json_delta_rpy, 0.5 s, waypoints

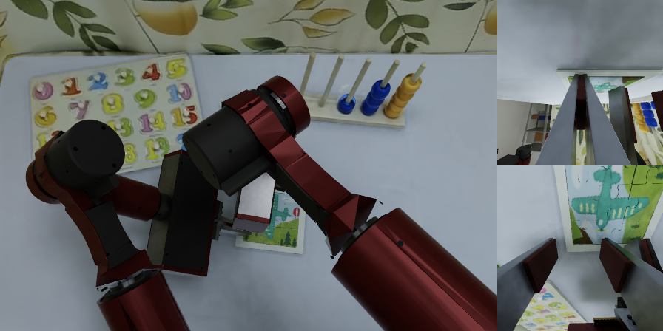R 517 80 31, 3 7 -100, -98 19 -2, 47. L 455 98 21, -9 -71 -70, 99 -13 1, 0. Camera 327 106 655, 35 -4 -94, -4 -100 3

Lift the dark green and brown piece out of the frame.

{"right": {"position": {"x": -1.1, "y": 1.1, "z": 0.2}, "rotation": {"roll": 0.7, "pitch": 0.1, "yaw": 0.0}, "grip": 0.05}, "left": {"position": {"x": 0.1, "y": 0.2, "z": 0.1}, "rotation": {"roll": 0.1, "pitch": 0.0, "yaw": 0.1}}}
